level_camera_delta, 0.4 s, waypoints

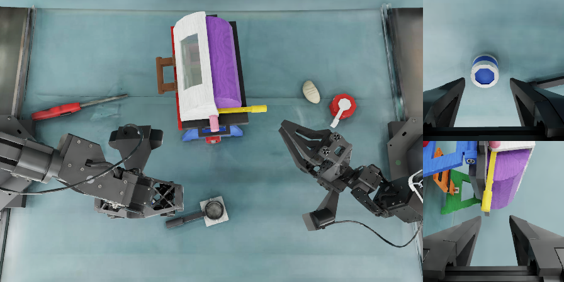R 139 643 190, -79 1 61, -2 -100 0, 30. L -125 733 69, 2 100 0, 100 -2 3, 48. Camera 783, 0 97 26, 100 0 0

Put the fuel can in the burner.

R499501500500500500501 L498512502500501502502
